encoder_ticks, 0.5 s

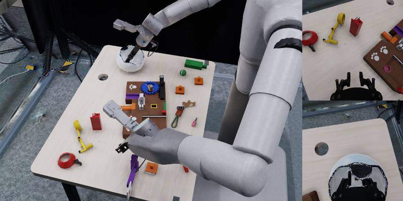R joints 43 31 -69 -65 96 25 -42, 549 -258 55, 50 -8 -86, -16 -99 0, 25. L joints -24 64 60 -96 -69 26 1, 415 244 81, 47 -37 -80, -46 -88 14, 25. Camera 167 853 984, 17 -67 -72, -97 -24 0
2540,2405,1267,1311,3136,2337,1573,25,1776,2778,2736,952,1258,2342,2061,25

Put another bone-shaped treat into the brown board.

2538,2384,1257,1360,3119,2326,1606,24,1776,2778,2736,952,1258,2342,2061,24
